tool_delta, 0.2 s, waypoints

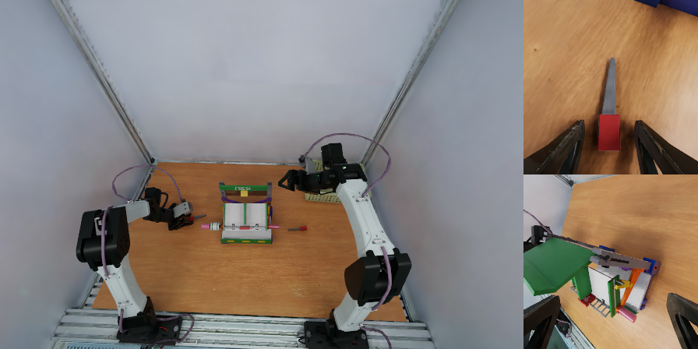R 101 614 452, -67 67 33, 74 61 28, 92. L -322 882 463, 61 75 26, 39 0 -92, 44. Camera 895, 0 77 63, 100 0 0

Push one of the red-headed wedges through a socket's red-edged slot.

R500500500500500500501 L500500500500500500456
